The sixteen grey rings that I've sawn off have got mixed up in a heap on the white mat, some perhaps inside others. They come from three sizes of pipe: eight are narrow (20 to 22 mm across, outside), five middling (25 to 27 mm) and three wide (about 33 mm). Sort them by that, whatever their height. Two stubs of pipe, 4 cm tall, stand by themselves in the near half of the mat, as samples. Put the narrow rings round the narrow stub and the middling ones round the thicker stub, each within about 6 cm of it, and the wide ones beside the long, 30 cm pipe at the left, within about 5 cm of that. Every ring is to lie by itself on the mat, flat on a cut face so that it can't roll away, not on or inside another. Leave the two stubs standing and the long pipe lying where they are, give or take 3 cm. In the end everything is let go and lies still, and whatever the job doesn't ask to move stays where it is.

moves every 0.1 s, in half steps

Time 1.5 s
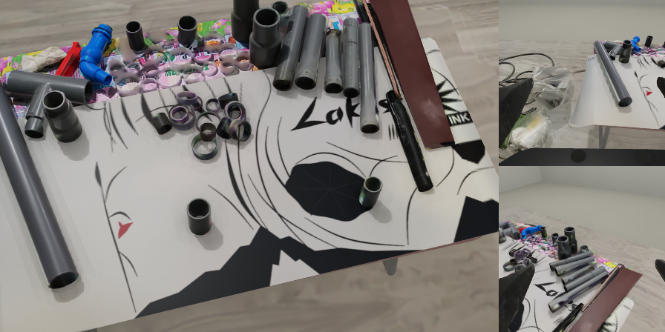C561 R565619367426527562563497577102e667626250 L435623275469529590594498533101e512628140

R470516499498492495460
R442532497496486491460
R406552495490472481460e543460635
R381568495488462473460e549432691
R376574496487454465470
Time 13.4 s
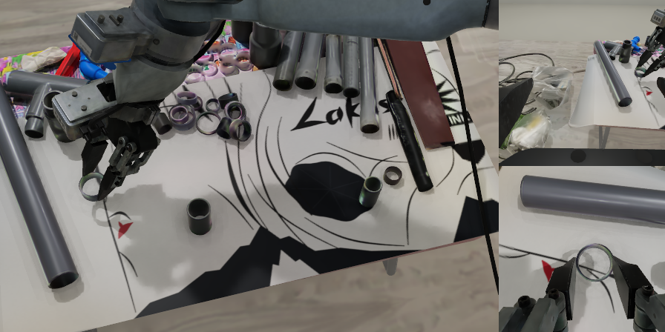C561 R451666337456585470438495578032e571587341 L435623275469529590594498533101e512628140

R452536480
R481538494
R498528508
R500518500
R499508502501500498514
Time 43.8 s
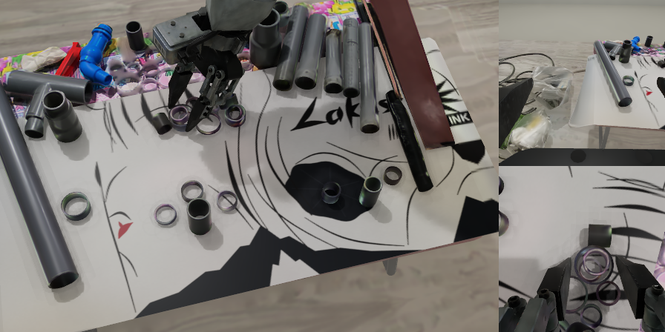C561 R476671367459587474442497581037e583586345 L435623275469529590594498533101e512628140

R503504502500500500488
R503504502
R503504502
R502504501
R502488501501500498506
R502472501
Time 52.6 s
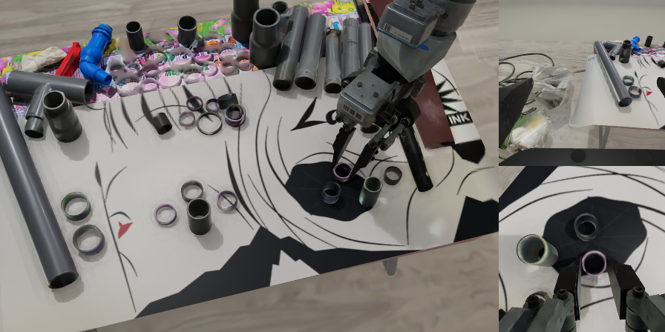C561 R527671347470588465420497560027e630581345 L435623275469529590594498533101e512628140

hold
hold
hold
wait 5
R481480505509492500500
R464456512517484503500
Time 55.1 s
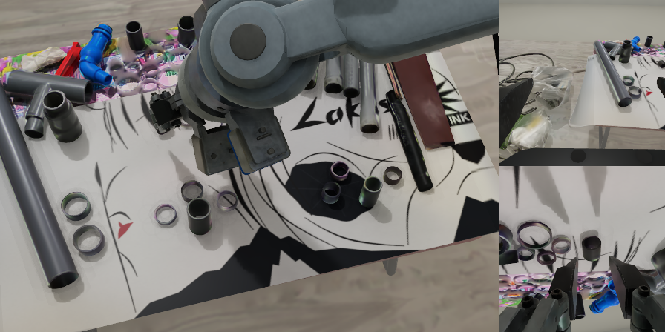C561 R474664364463586534415484450029e585571348 L435623275469529590594498533101e512628140

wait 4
R492518507503500502500
R485538514507500504500
R490544513
R494536510
R494520510
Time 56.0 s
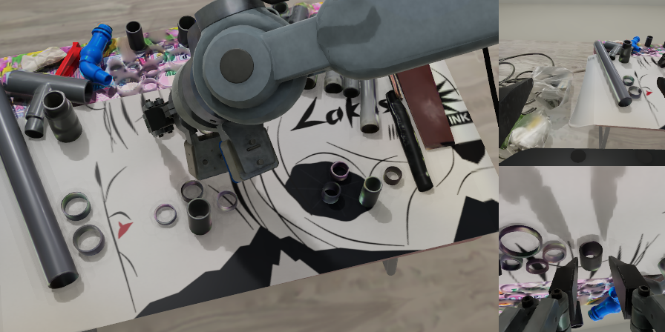C561 R470670367461584537415483450029e582575347 L435623275469529590594498533101e512628140

R498514503
R502508501500500500486
R500504500500500500486
R503502499500500500491
hold
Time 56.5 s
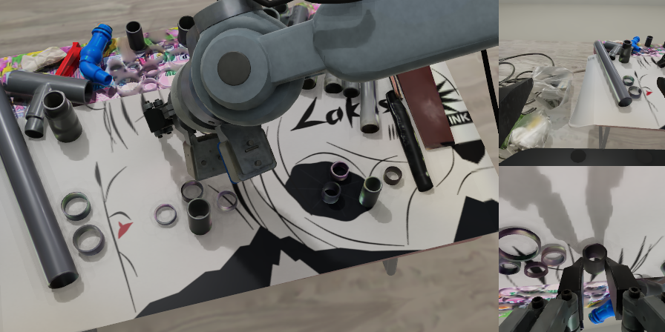C561 R470671367461584537415483450020e582575347 L435623275469529590594498533101e512628140

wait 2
R500488500498500499506
R500472500
R499454502
R497446501e513486505
R496464500e510496503
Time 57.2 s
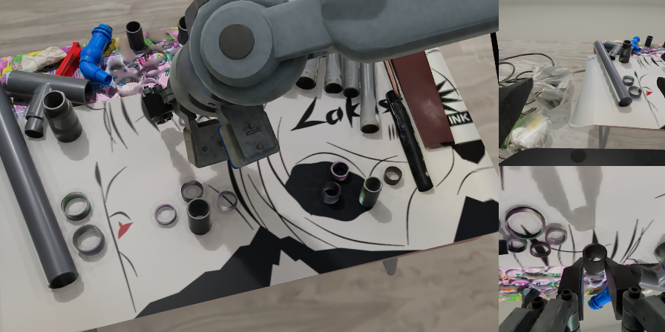C561 R471664367462585537415484450020e584573347 L435623275469529590594498533101e512628140

R494484499
hold
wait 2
R532500493485506498500
R563502485470514497500
R591500485449528497500
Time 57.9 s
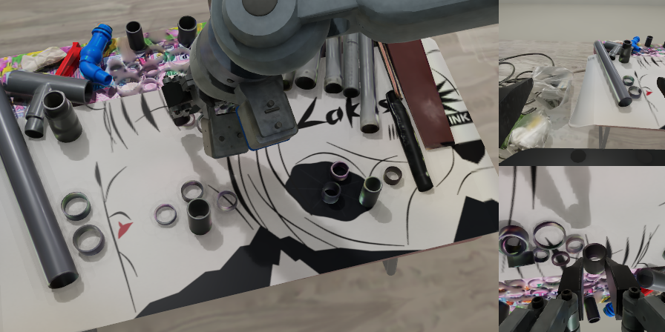C561 R480664364466591524411477460020e591573349 L435623275469529590594498533101e512628140

R603500476434534495500
R602498486431536496500
R596498492431538496500e572536499
R593502493431538493500e560540495
R592504492428540494500
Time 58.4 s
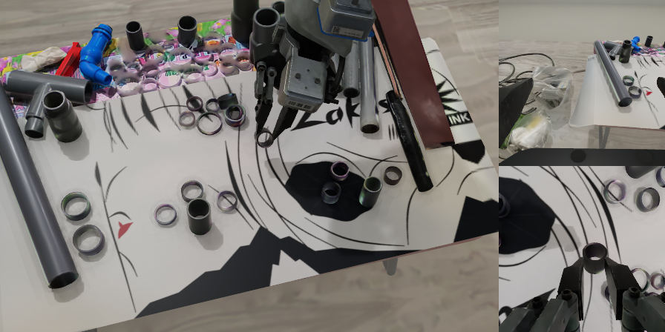C561 R505664356471591471404472508020e610580349 L435623275469529590594498533101e512628140

R597508495431540493500
R604510494431540493500
R609518490433536492500
R614526489439534491500e553530484
R580538492464522494500e534514489
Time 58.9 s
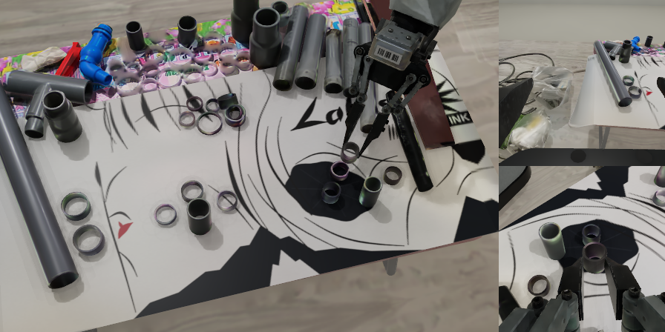C561 R531666351461565434412495547019e622588346 L435623275469529590594498533101e512628140

R548548500489508496500
R514528496
R504516500
R499506502500500500514
R499504502500500500508e495490504
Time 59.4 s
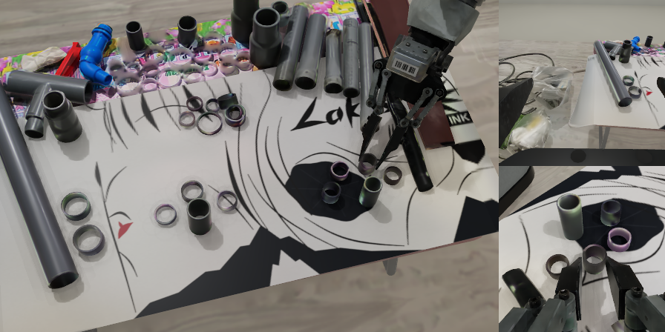C561 R535671350460563433413497549025e624589345 L435623275469529590594498533101e512628140

R500502500500502500505e495488504
hold
hold
hold
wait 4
R497482501
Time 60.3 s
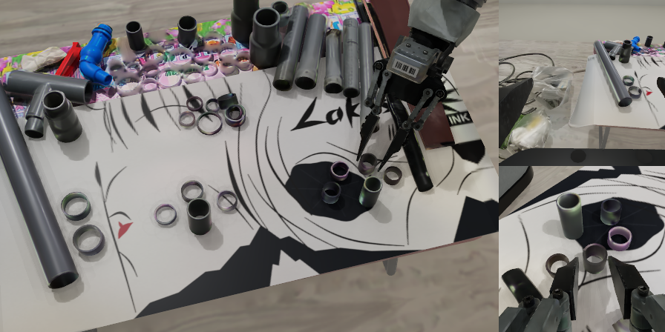C561 R535671350460563433413497550028e624587346 L435623275469529590594498533101e512628140

R497462501
R468456512507508492505
R437460522514516483505
R397472527525526475500e458446518
R374488532532534468500e432444519
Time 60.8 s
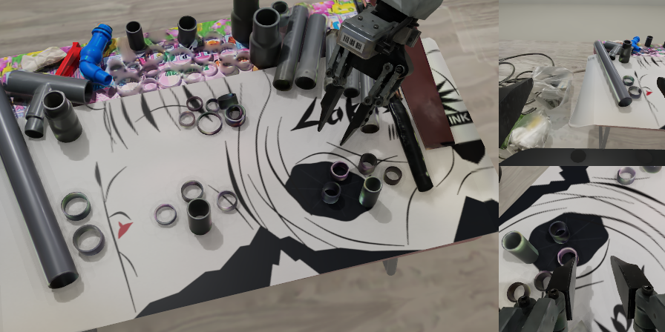C561 R519664357460577450424503565032e618579348 L435623275469529590594498533101e512628140

R368494531536536461500
R366494534537540459500
R365494536535538462500
R366496539534534464500
R399500537524524474500
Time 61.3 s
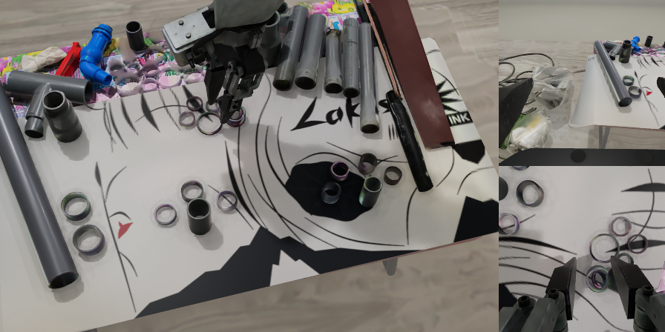C561 R485663364481597487451502587032e585569348 L435623275469529590594498533101e512628140

R429500531514516487500
R474504529508512493500
R493504512
R502504505
hold
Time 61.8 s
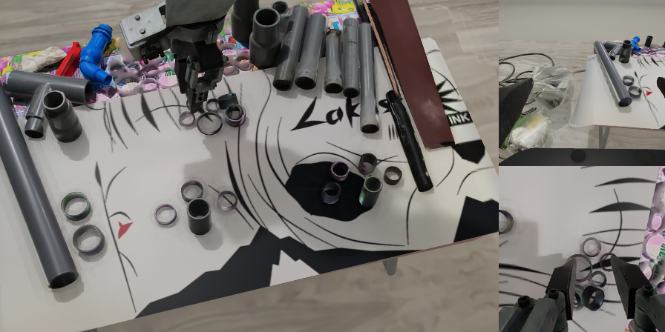C561 R479664368484599493457500590032e573569344 L435623275469529590594498533101e512628140

hold
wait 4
R497522498
R493544496
R495548493
R496538495
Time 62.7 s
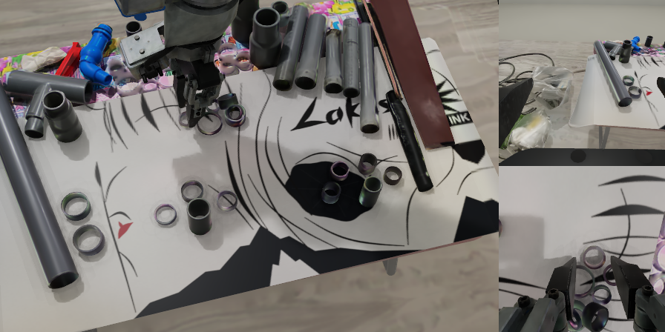C561 R478671367485599493456499590032e571573343 L435623275469529590594498533101e512628140

R497522501
R500512500
R499504502502500501484
R500502500502500501484e498492499
R502502497500500500489e498492499
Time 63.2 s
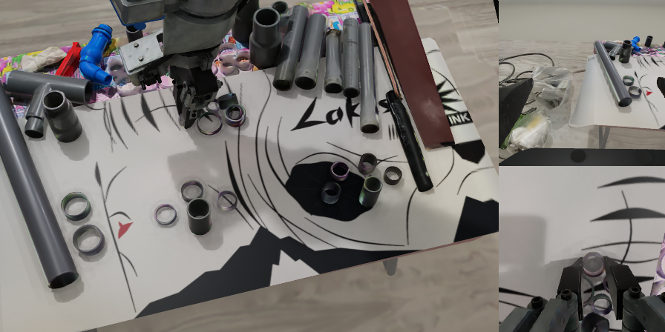C561 R477673367484598494457499590020e570574343 L435623275469529590594498533101e512628140

R503502502
hold
hold
R501486498
R501470498
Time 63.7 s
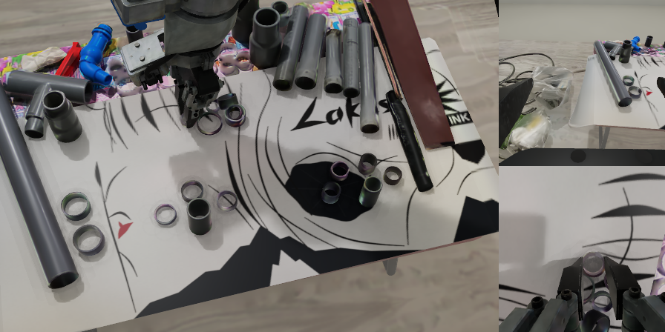C561 R478672367485599494456499590020e570573343 L435623275469529590594498533101e512628140

R499452502
R498444503
R499464502
R497486501
R498496499
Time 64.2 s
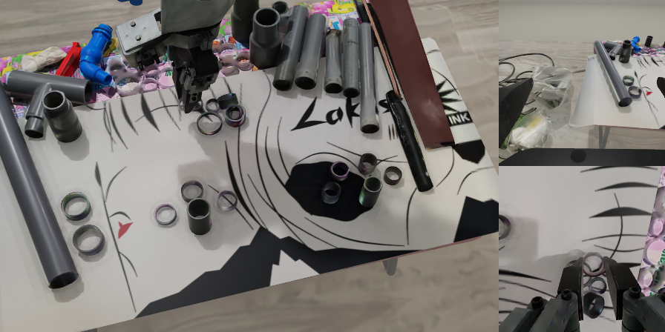C561 R478665367484599494456499590020e572568344 L435623275469529590594498533101e512628140

hold
hold
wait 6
R521496484500494500495
R540492470501488498507
R573492445504476497500
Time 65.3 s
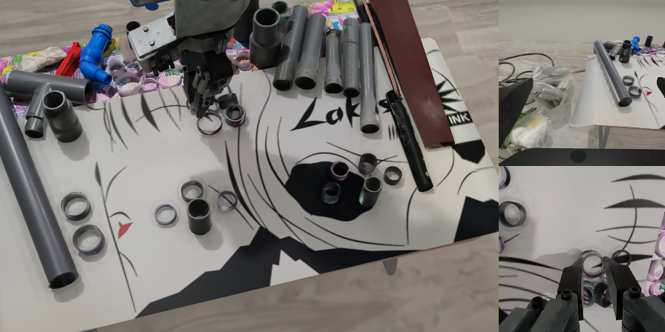C561 R484663364485599494451498587020e578565346 L435623275469529590594498533101e512628140

R593494424505466496500
R608498410505458496500
R609500405506452497500e589448509
R611500404505452496500e581448502
R615500406506454494500
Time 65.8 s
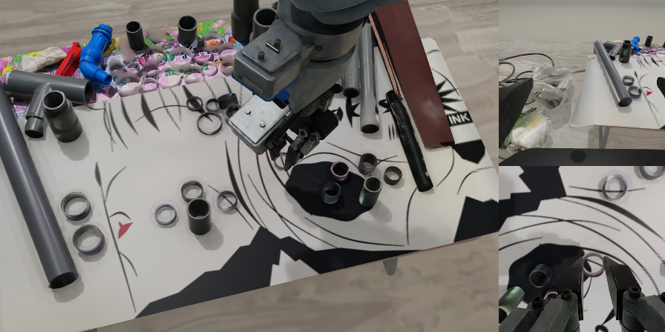C561 R511663344491599495423496563020e600556349 L435623275469529590594498533101e512628140

R599518418505462496500
R582536427502470497500
R551544455501484498500
R521544480501494498500
R507530492
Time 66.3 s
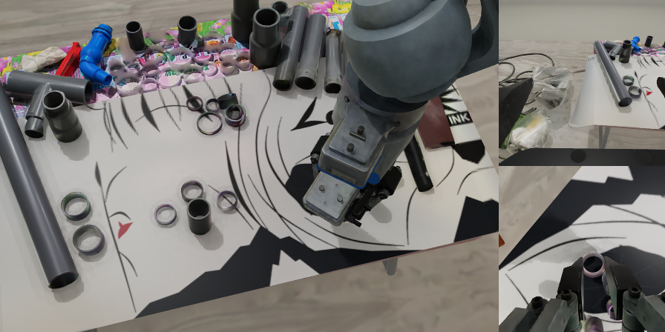C561 R524671333494600496413496549020e608555349 L435623275469529590594498533101e512628140

R504518497
R499508502500500500514e494490499
R500504500500500500508e494488499
hold
hold
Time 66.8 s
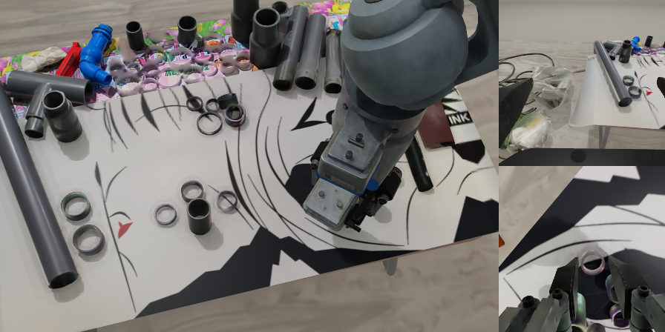C561 R525673333494600496413497549028e606555349 L435623275469529590594498533101e512628140

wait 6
R499482502
R498462503
R470458529498508503500
R443466553495514504500
R415480585495522504500
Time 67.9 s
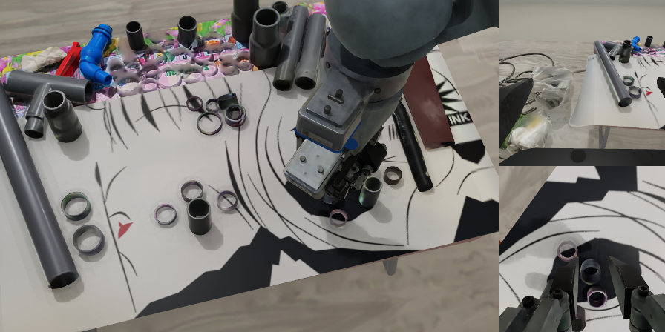C561 R518666339492600494416497554028e603553349 L435623275469529590594498533101e512628140

R401490602495530504500
R396496611494534506500
R393496612493536505500
R395496613493534505500
R395496613494532506500
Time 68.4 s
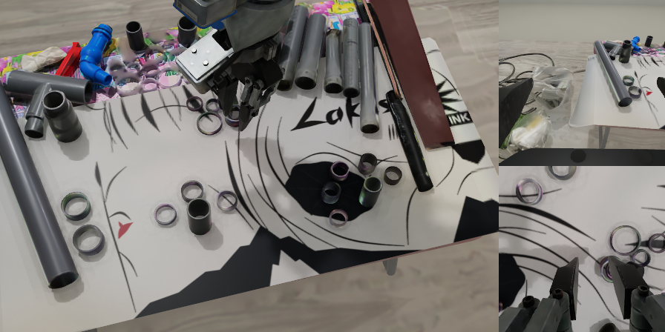C561 R491664364487599490434499575028e583560347 L435623275469529590594498533101e512628140

R422498589497524505500
R445498565498514503500
R473498535499508502500
R489500515
hold
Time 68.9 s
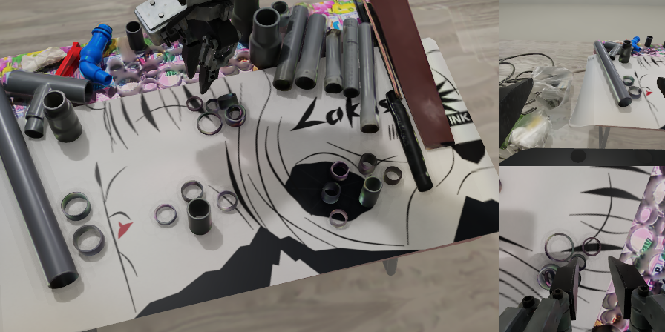C561 R482664375484598490441498581028e569566342 L435623275469529590594498533101e512628140

hold
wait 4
R495522497510500483500
R490544494521500466500
R486546485515496478500
R498540499506500494500
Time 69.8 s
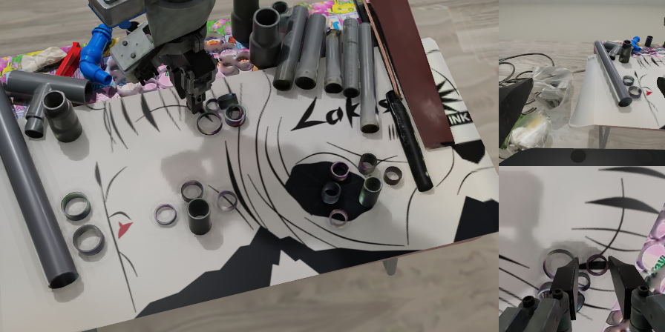C561 R479671372497600499441499580028e557568337 L435623275469529590594498533101e512628140

R510524515
R505514503
R500506500500498500488
R500504500500498500488
R500502500501500498492
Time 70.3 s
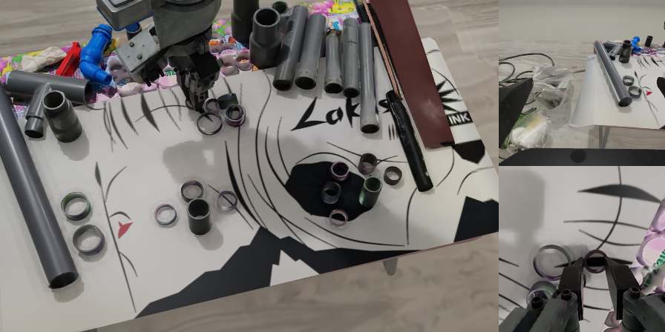C561 R480673374497600499441499581020e558570337 L435623275469529590594498533101e512628140

R501502498
hold
hold
R501488498500498500507
R501472498
